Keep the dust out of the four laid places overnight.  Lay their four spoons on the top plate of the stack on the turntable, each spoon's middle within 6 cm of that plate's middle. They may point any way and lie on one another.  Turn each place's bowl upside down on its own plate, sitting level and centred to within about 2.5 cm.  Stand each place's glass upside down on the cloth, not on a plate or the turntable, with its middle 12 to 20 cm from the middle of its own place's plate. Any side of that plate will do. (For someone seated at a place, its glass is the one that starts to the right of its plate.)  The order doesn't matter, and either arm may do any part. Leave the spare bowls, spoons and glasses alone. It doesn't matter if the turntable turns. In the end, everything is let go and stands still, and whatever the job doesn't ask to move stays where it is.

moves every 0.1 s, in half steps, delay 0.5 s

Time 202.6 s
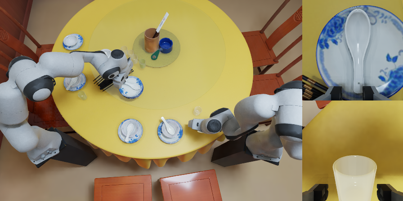C567 R583809331504597525402500518062e627660305 L456786408502600501458502409025e377672346

L424452498500464497505
R501500501490500502500 L414458503500460494508
R501500501483500503500 L410462507503456491508
R501500504479500505500 L418470504503462491505
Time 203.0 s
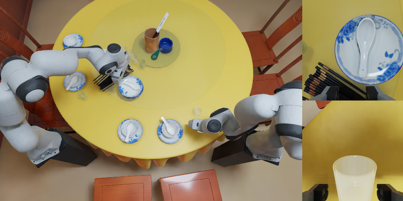C567 R583809331504597525402500518062e627660305 L454776412503600505469506405034e373667343

R506500506473498505500 L412474507503460491506
R509498506472498506500 L410478507503458489506
R509496503475498506500 L418480504503462489505
R507494504476498505500 L414484505503460489508
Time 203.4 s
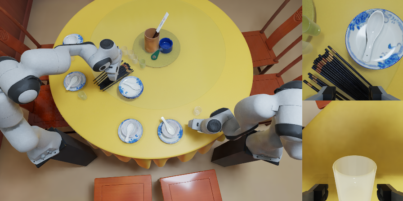C567 R583809331504597524402500519062e627660306 L445770416503600508486509401043e368663340

R507492501476496505500 L408484508504456490508
R507490501480496506500 L419486505504460490505
R510490504480496506500 L415488507504460490506
R510492504477498506500 L412492510505458489506
